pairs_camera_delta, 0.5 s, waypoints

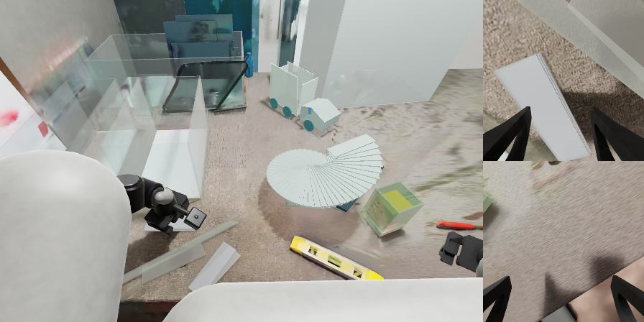R 505 228 535, 24 38 89, 85 37 -39, 89. L -191 180 680, 3 69 72, -40 67 -63, 54. Base. Camera 650, -2 -70 -71

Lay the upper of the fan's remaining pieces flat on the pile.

R: position x=+0 y=+0 z=+0 | L: position x=+32 y=+26 z=-25 rotation rx=+0.4 ry=+22.6 rz=+24.1 grip=+2 | base forward=+0 left=+0 turn_left=+0.0
